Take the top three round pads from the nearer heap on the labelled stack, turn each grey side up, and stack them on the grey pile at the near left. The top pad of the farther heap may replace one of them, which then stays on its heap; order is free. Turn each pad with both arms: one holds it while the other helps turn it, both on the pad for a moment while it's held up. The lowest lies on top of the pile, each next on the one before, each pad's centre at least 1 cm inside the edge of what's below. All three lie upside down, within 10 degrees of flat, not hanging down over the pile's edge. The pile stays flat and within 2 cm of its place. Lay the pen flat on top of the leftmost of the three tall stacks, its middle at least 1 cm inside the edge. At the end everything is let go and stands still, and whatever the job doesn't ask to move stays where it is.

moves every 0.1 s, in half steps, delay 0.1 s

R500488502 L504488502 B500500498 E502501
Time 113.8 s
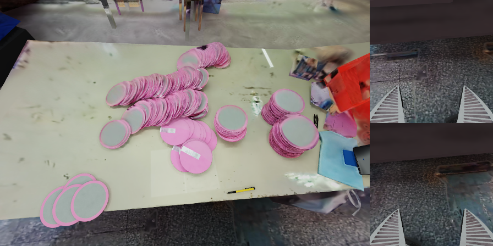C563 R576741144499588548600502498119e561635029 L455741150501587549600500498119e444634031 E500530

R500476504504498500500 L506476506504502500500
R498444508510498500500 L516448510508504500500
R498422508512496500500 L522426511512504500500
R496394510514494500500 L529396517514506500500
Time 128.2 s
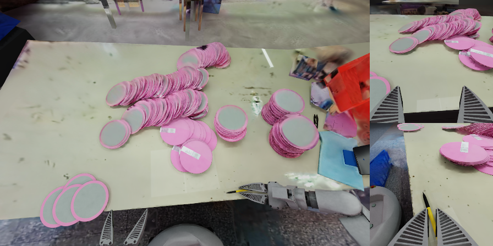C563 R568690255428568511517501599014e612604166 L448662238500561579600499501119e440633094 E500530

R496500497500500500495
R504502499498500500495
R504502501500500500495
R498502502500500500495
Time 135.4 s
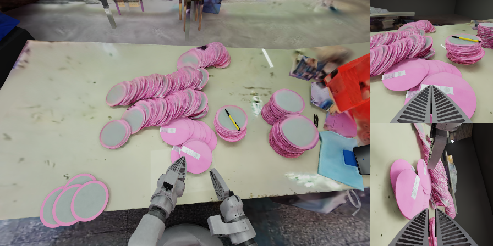C563 R530661272472529591506406532013e618608148 L501663290533553578592500461000e441628146 E500530

R478512458519494480500 L523490522
R488500482511496492500 L513494510
R493498493 L510494503
R496494499 L506496501
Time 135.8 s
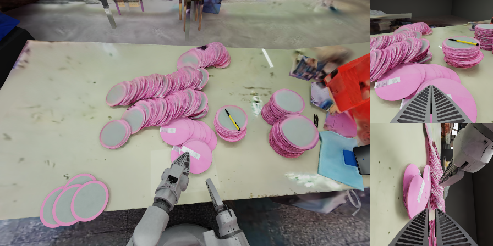C563 R527664264471523593493403522013e615612145 L505663294535552578591500459000e441626150 E500530

R496494499 L506496501
R496494499 L506496501
R496494499 L506496501
R496498499 L504498501
hold
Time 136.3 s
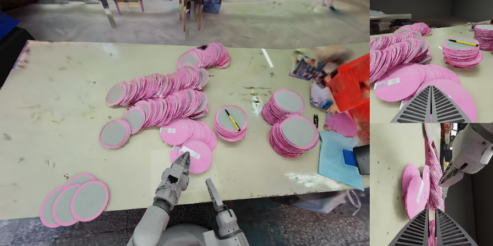C563 R527663264471522593493403521013e615612145 L505662295535551578591500459000e442626150 E500530

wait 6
R500506500 L505506511
R500512502 L509512520
R498528502 L520530543
R498540502 L525546562
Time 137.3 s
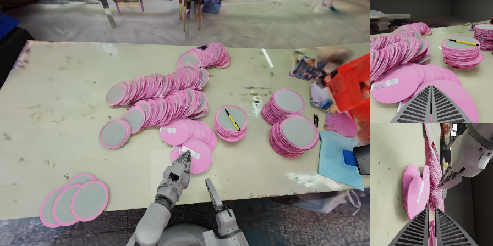C563 R526664265471522593493402521013e615613145 L507665297536551578591499459000e442625153 E500530

R498558502 L522552558
R498568502 L516548545
R495564505 L508534525
R492554511 L503520510
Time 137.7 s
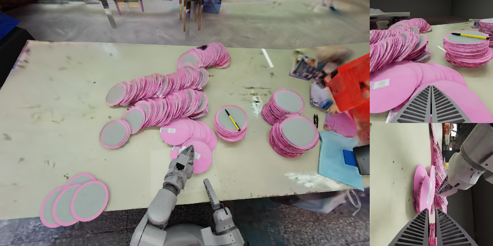C563 R526675265471521593493402520013e611617144 L511675306536551578591499458000e446620161 E500530

R491538519 L499508504
R490524525 L498504502
R492506525
R495498520
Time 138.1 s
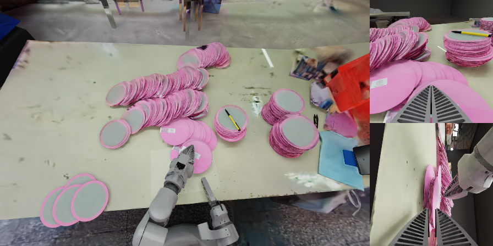C563 R524682268471522593493403521013e606620145 L511677307536551578591499458000e447619162 E500530

R498498514
R501500508
R501500506 Le491496505
R501500506 Le491496505
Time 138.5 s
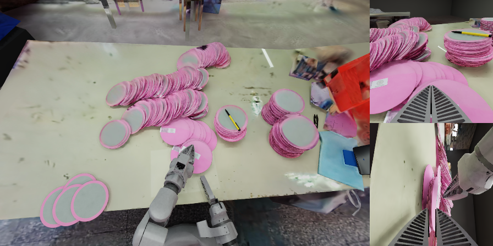C563 R523682269471522593493402521013e605621146 L512677307536551578591499459000e447619162 E500530

R501500506 L492500503
R503500507
R501500504
hold
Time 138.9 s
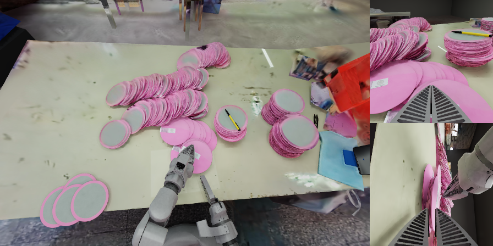C563 R523682270471522593493402521013e605621146 L511677307536551578591500459000e446619162 E500530

hold
hold
hold
R502500502 L502498502
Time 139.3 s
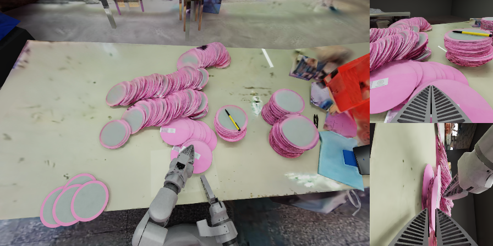C563 R523682270471522593493402521013e605621146 L511677307536551578591500459000e446619162 E500530

R502502502 L501500504
R501502510 L501502506
R497502518 L503502507
R495500521 L503500505
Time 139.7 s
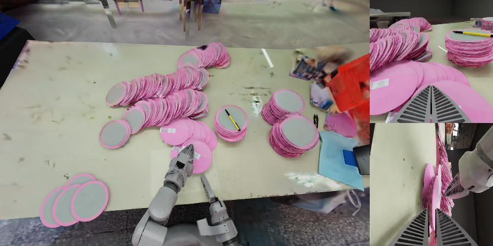C563 R524682271471522593493403521013e605621147 L511677308535551578591500459000e446618163 E500530

R493498523
R493498517 L502504500
R496498512 L502510500
R499498508 L502518500
